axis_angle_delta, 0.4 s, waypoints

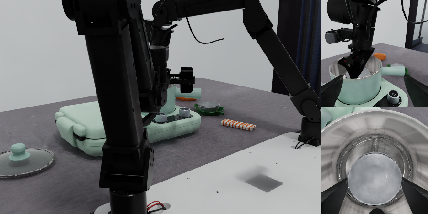R 391 -50 115, 16 10 -98, 55 -84 1, 78. L 246 30 194, 70 -72 -1, -72 -70 0, 87. Camera -440 593 361, 75 -61 -27, -63 -78 0

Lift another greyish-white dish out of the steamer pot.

right position: -2.1 -1.1 7.6; rotation: 0.04 0.03 1.00 1.9; gripper: 6.5
left position: 0.0 0.0 0.0; rotation: 0.81 0.59 0.02 0.2; gripper: 8.8
